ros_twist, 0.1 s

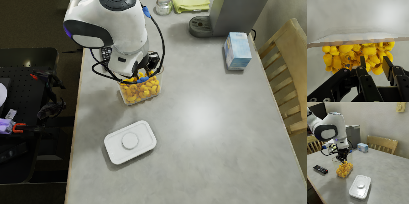R 568 17 99, 11 14 -98, 95 28 15, 32. Camera 578 -391 691, 3 45 -89, 100 -7 0

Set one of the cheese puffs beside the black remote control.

twist: {linear: {x: 0.001, y: 0.005, z: -0.029}, angular: {x: 0.00, y: 0.00, z: 0.00}}
gripper: {position: 0.032}
